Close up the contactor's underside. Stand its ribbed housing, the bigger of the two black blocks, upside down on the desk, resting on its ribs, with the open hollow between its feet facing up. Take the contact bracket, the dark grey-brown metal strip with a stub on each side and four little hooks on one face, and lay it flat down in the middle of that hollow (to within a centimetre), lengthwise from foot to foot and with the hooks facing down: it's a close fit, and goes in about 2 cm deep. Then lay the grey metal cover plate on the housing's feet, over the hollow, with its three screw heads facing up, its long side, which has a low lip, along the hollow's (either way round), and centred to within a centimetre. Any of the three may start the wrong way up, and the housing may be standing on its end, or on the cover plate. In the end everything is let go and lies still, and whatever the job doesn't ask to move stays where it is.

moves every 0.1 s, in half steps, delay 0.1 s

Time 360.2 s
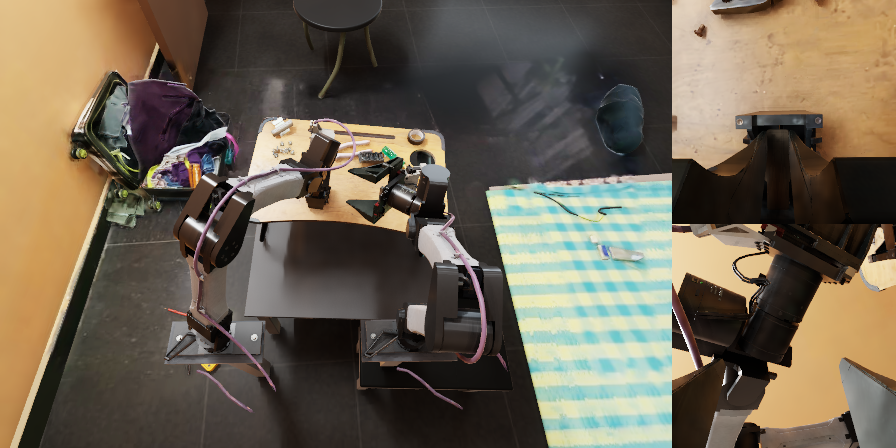C563 R516679372426522563501595468086 L497713402507568573599501489016

L503504506494502497500
L503504506494502497500
L501504504494502497500
L499504504496502497500
L499504504496502497500
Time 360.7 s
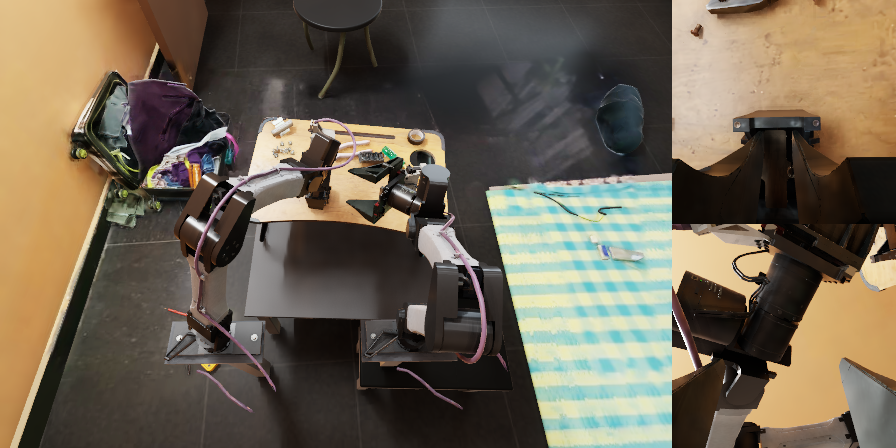C563 R516679372426522563501595468086 L497713402508569572599501488021

L501490510498502496500
L506476515501502494500
L509462519503502494500
L509450523505502491500
L509440523505502491500
L507432521505502491500
L502420516503500494500
L500408512503500494500
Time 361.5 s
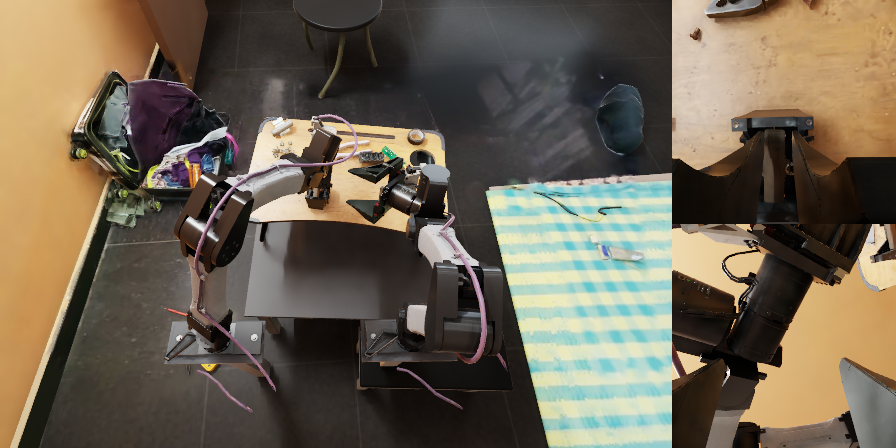C563 R516679372426522563501595468086 L498711401509571570599501487021

L502416516507500493500
L505424520511500491500
L502432518511500491500
L502436516509500491500
L502436516511500491500
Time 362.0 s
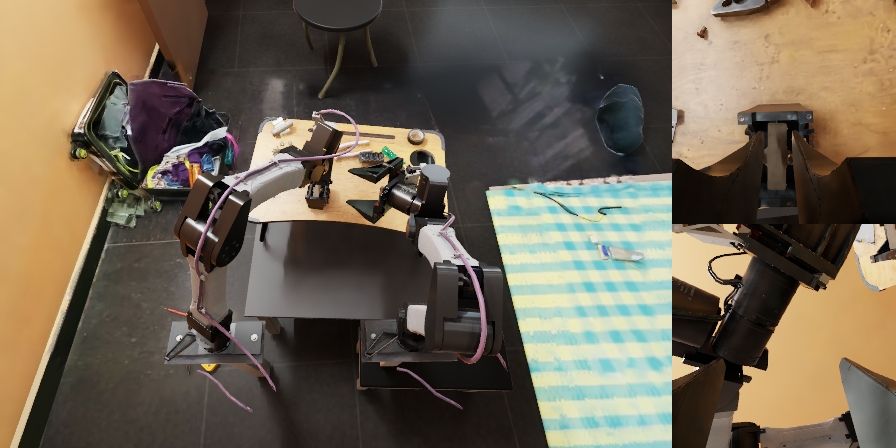C563 R516679372426522563501595468086 L498708401507573568599502487021

L502436518511500489500
L502436518511500489500
L502436518511500489500
L502436518511500489500
L502436518511500489500
L502436518511500489500
L504444514509500491500
L503464508505502495500
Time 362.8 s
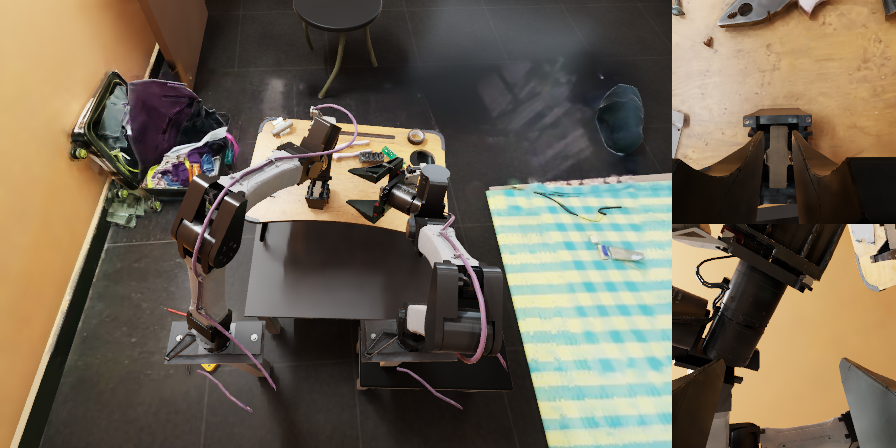C563 R516679372426522563501595468086 L498703403509570571599499488021

L502490500
L500504498
L500504498
L500504498
L500504498
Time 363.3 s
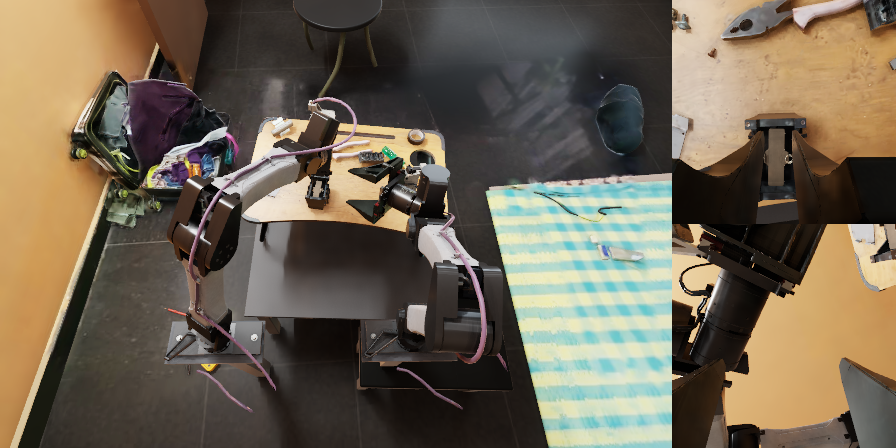C563 R516679372426522563501595468086 L499699404511569572599497487021

L500504500
hold
L500504498
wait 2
L500504498
hold
L487486490496494501540
L475468481494488499540
L451468492487466492540
L429472511484446486527
L412492523482430482518
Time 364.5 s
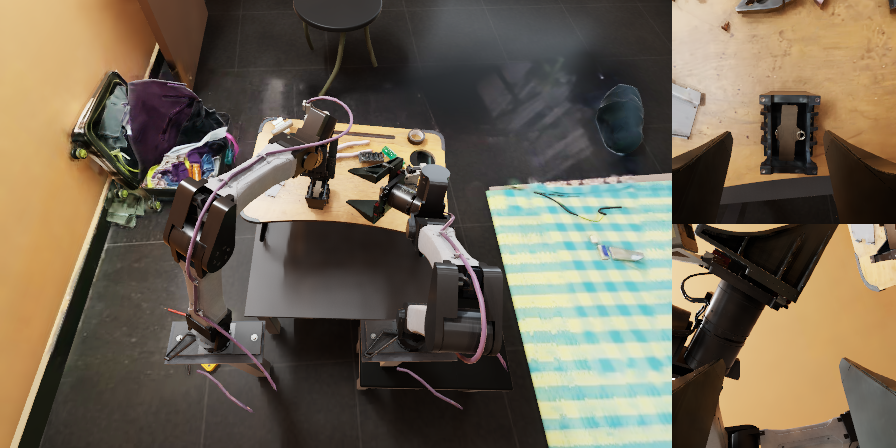C563 R516679372426522563501595468086 L493698400505575566600498495075

L409512526478426483505
L413532525474424485500
L413548527470424486500
L415556525470424486500
L415554525470424486500
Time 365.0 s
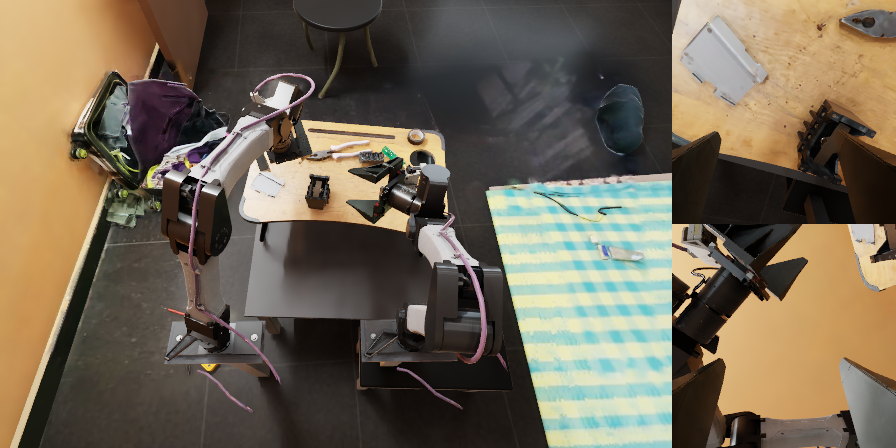C563 R516679372426522563501595468086 L471696403484586549590492542086

L418554525470426486500
L421558526470426484500
L428570523472432485500
L436578522476438487500
L464584515483458490500
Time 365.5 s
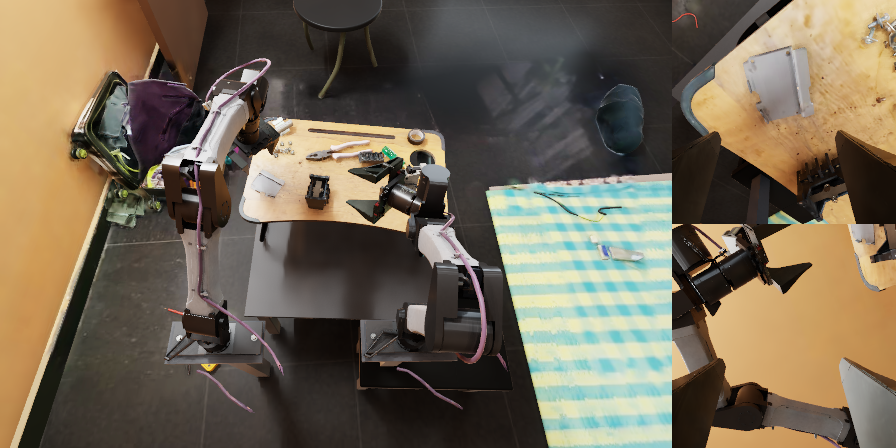C563 R516679372426522563501595468086 L450702407475595521560498580086

L487586508487478496500
L502570498490490497500
L503560492490496499500
L502556484486496500500
L502552486486498502500
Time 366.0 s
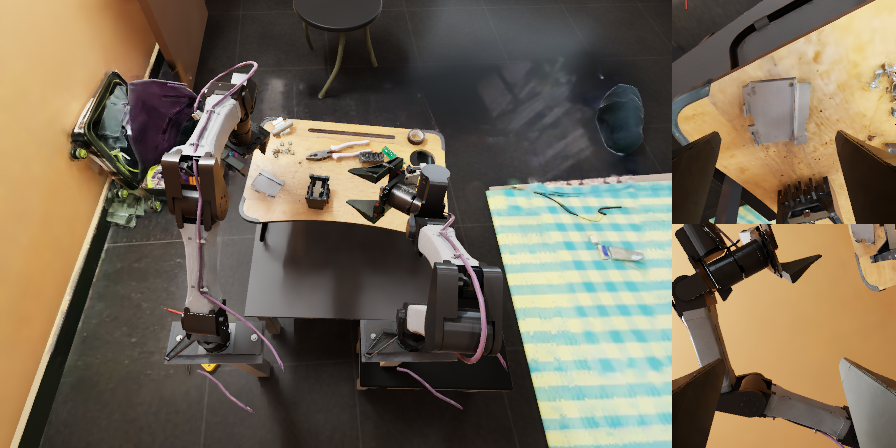C563 R516679372426522563501595468086 L446708409476596517549497587086

L502550486488498502500
L502548488488498502500
L502548486486498502500
L502548486486500502500
L502548488488500502500
L502548488488500502500
L502548486486500502500
L502548486486500504500
L502548486488500504500
L500548488488500504500
L500548486486498504500
L500546486486498504500
L498546488488500504500
L498546488488500504500
L500546486486500504500
L500546486486500504500
L498546486488500504500
L498546488488500504500
L500548486486500504500
L500546486486500504500
L500546486488500504500
L500568488488500502500
L500592488488500502500
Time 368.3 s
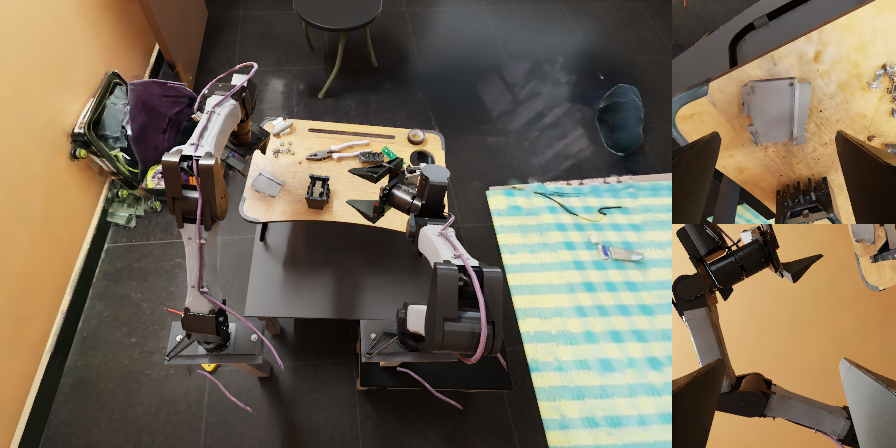C563 R516679372426522563501595468086 L446709410477596517548496588086

L500606484486500502500
L501604478484500502500
L501594478484500502500
L501590476484500502500
L501586476484500502500
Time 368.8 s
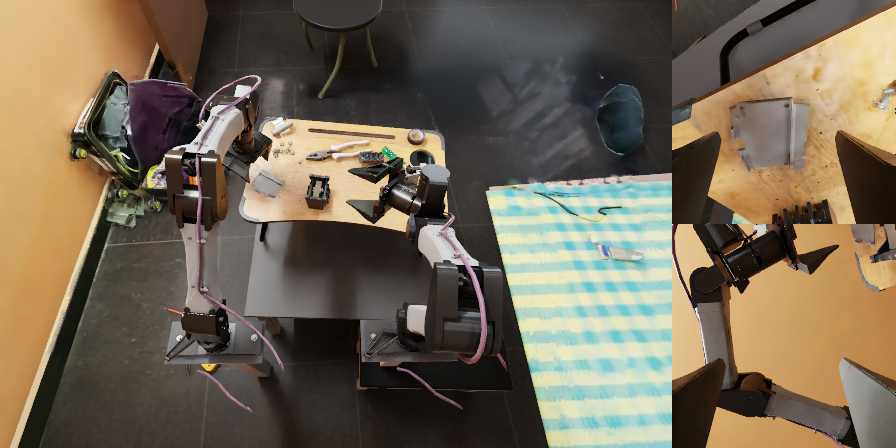C563 R516679372426522563501595468086 L446718411477596518548495588086

L501578476484500502500
L501576476484500502500
L501574476484500502500
L503572475484500502500
L501572474484500502500
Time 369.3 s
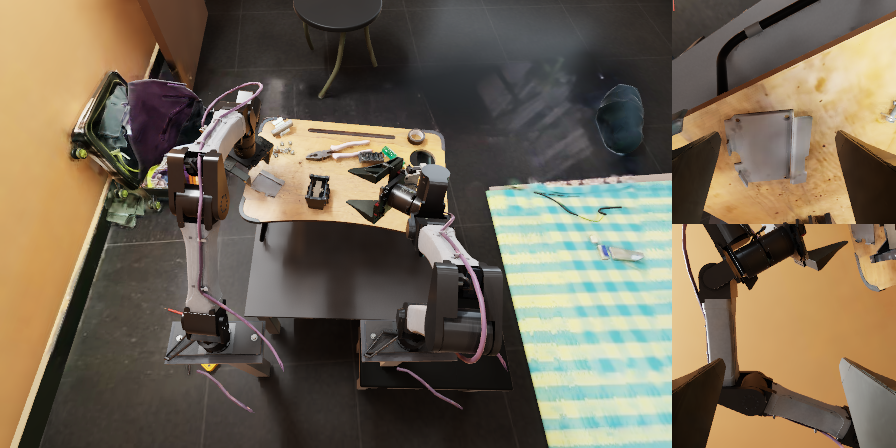C563 R516679372426522563501595468086 L446722411477596518548495588086

L501572474486500502500
L501570474484500504500
L501568474484500504500
L501564476484500504500
L499560476486500504500
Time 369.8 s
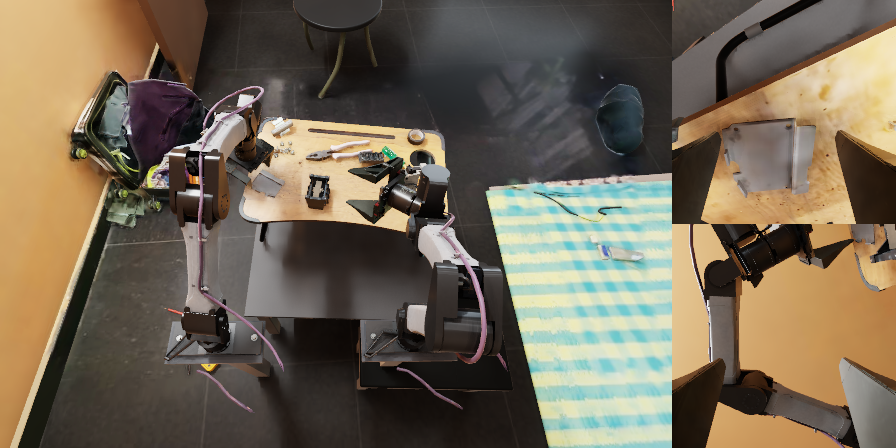C563 R516679372426522563501595468086 L446725411477596518548495588086

L499558476486500504500
L499556474486500504500
L499556474486500504500
L499556474486500504500
L499554476486500504500
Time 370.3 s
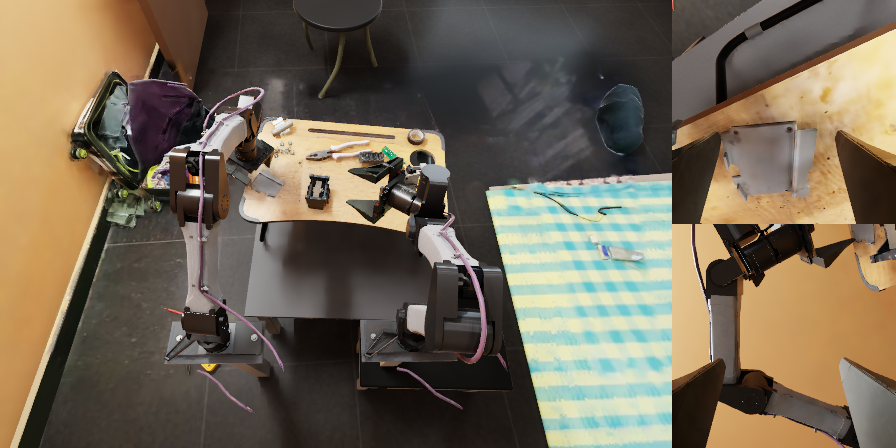C563 R516679372426522563501595468086 L446726411477596518548495588086

L499554476486500504500
L498554470482500504500
L497554464480500503500
L497554464480500505500
L497552462480500505500
L496554456476500503500
L496554454476500503500
L497552464480500505500
L500552470484500504500
L498552470484500504460
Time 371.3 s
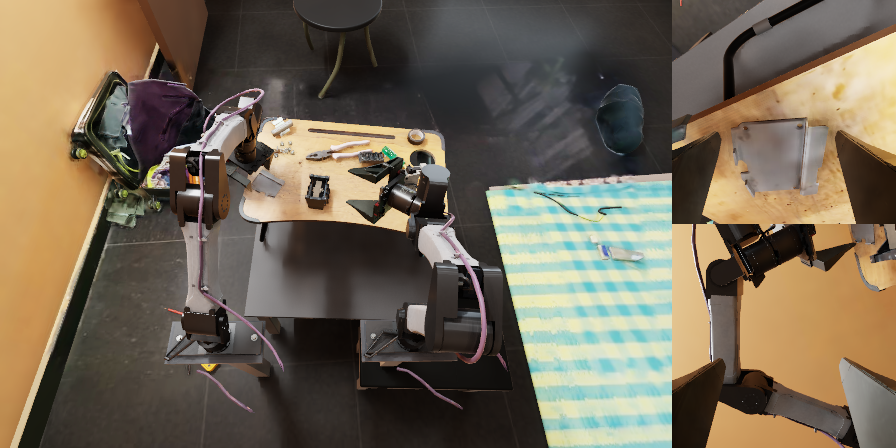C563 R516679372426522563501595468086 L446726408477596515548498588086

L498552468482500504460
L498552468482500504460
L498552470484500504460
L498552470484500504460
L498552468482500504490
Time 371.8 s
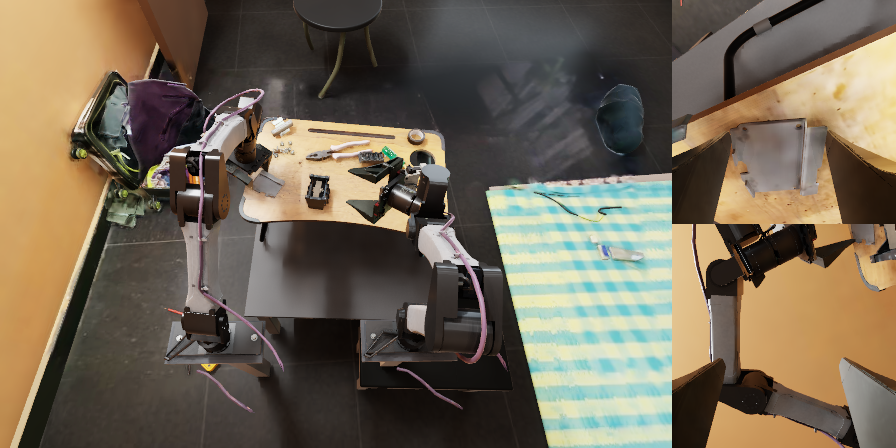C563 R516679372426522563501595468086 L446726408477596514548498588070

L498552468482500504490
L498552468482500504490
L498552470484500504490
L498552470484500504490
L498552468482500504490
L498552468482500504490
L498552470484500504490
L498552470484500504490
L496552468482500504490
L498552468482500504490
L498552468482500504490
L498552470484500504490
L498552470484500504490
L498552468482500504490
L498552468482500504490
L498552470484500504490
L498552470484500504490
L498552468482500504490
L498552468482500504490
L498552468482500504490
L498552470484500504490
L496550472484500504490
L498552468482500504490
L498552468482500504490
L498552470484500504514
L498552472484500504509
L498552468482500504507
L498552468482500504500
L498552470484500504500
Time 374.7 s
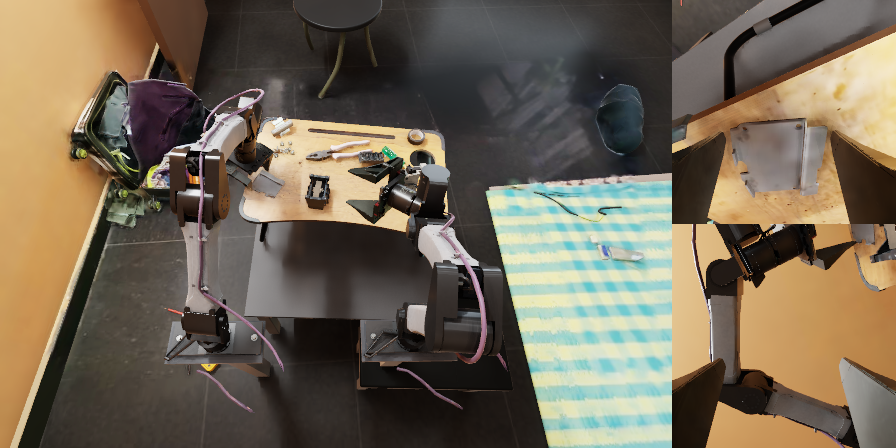C563 R516679372426522563501595468086 L446726408477596514548498588079

L498552472484500504500
L498552468482500504500
L497556464480500505500
L497560464480500505500
L497564462480500505500
L497566458478500505500
L496566456478500505500
L496566456478500505500
L496566456478500505500
L496566456476500505500
L496566456476500505460
L497566458478500505460
L497564460480500503460
L497564460478500503460
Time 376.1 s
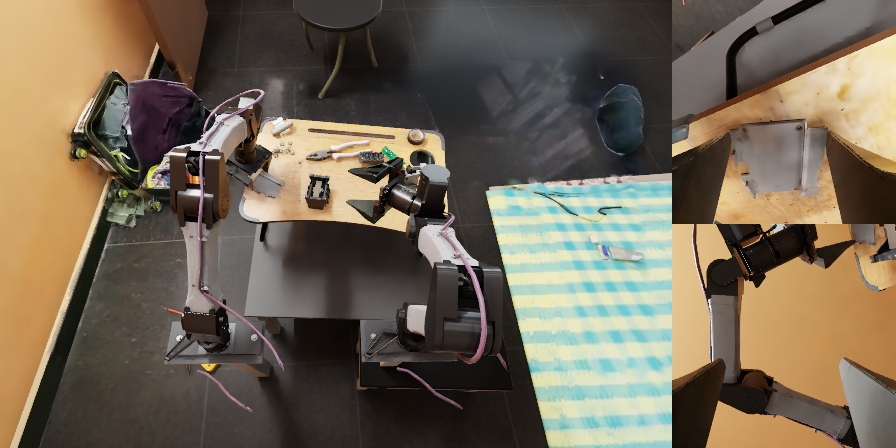C563 R516679372426522563501595468086 L446726408477596514548499588070

L497564458478500505460
L499564460478500505490
L499564460480500503490
L497564460480500503490
L497564458478500505490
L499564458478500505490
L497564460478500503490
L497564460478500503490
L497564460480500505490
L499564462480500505490
L499564458478500503490
L497564458478500503490
L497564458478500505490
L499564460478500505490
L499564460478500503490
L497564462480500505490
L497564462480500505490
L497564460478500503490
L497564458478500503490
L497564460480500505490
L499564460480500505490
L499564458478500503490
L498550468484500504490
L499536478488500504490
L501512492496500502490
L501488508504500501490
L502466514508500501490
L503444520510500501490
L505408507506502497490
L507380493501502494490
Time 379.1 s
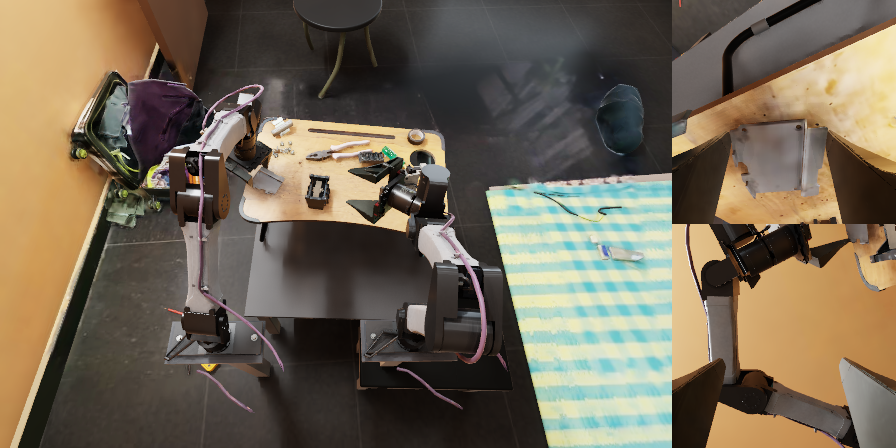C563 R516679372426522563501595468086 L446722409477596515548498588071

L534390485515508474490
L558412484528514454490
L572442466529520440490
L578468452522524435490
L584488447518526433490
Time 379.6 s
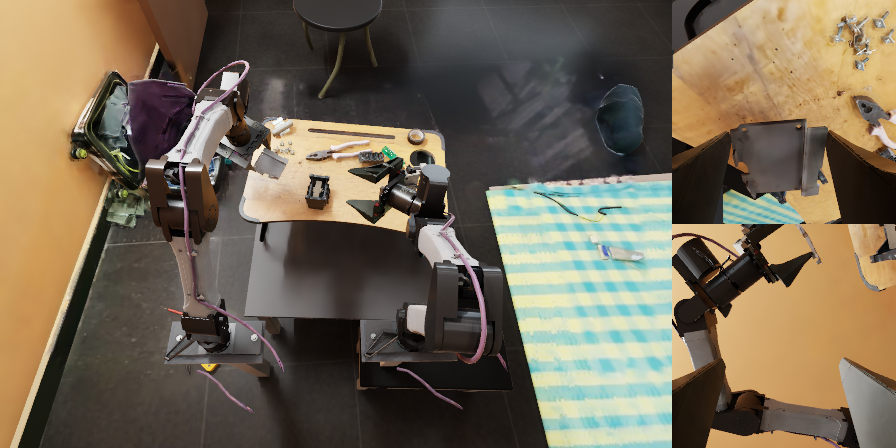C563 R516679372426522563501595468086 L455700409499595532549472583071

L590490444517528431490
L592484444519530429490
L590478444521530429490
L589474442521530427490
L589474438519528425490
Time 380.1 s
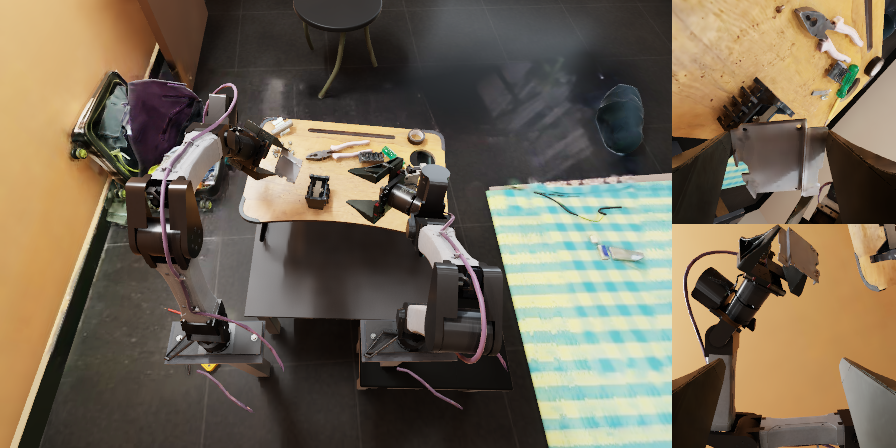C563 R516679372426522563501595468086 L472694405542576550542435564071

R508500503501486504500 L588474434515528426490
R515500504499470510500 L586476430511528426490
R488498516502460514500 L580480429505528431490
R456488522510454515500 L575486428498530438490
R438486522511466511500 L564496433488526451490
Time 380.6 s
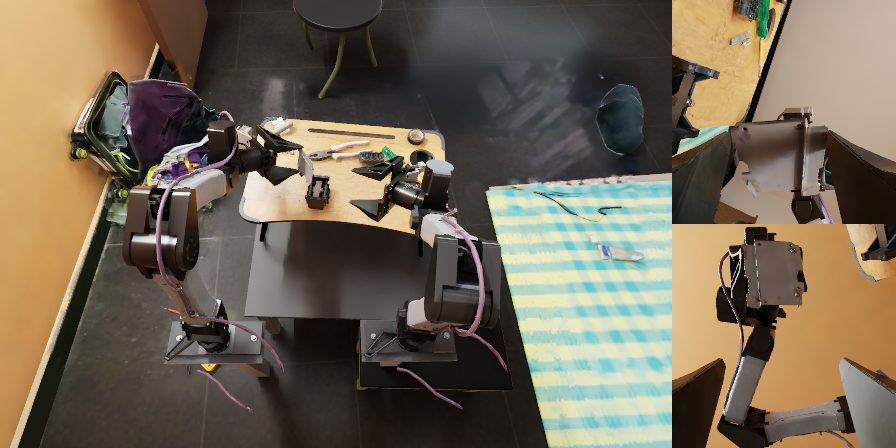C563 R516682375419520555500593464086 L487681400574533558514407534071

R432488519505478507500 L549516445479522462490
R453486510499488504500 L531540460473516477490
R475486511 L518548469470510488490
R489488511 L513546476477508493490
R491490511 L512540480483506496490
